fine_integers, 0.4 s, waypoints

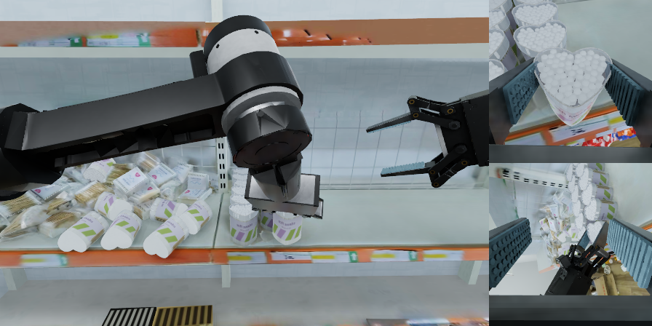R 474 -229 219, 57 72 -39, -17 -37 -92, 70. L 525 -92 80, 78 -22 -59, -26 -96 0, 58. Base. Camera 93 0 318, 95 0 -30, -1 -100 0
47420,-22940,21935,-19263,5660,-4976,6987,52532,-9223,8033,26696,-3555,13593,5777,0,0,0

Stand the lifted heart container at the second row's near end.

47432,-22961,21947,-19265,5657,-4994,7246,53780,-8201,6550,26736,-3637,13613,5276,0,0,3
